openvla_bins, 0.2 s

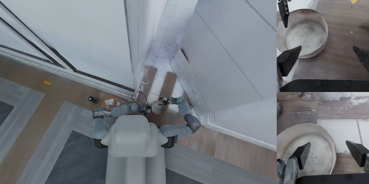R 259 123 1484, -71 9 70, 23 -91 35, 75. L 158 247 1412, 70 28 66, -13 95 -27, 99. Camera 1549, -1 -32 -95

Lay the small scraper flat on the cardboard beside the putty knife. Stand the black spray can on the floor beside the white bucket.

120 133 122 128 129 124 206 106 123 125 127 124 119 255
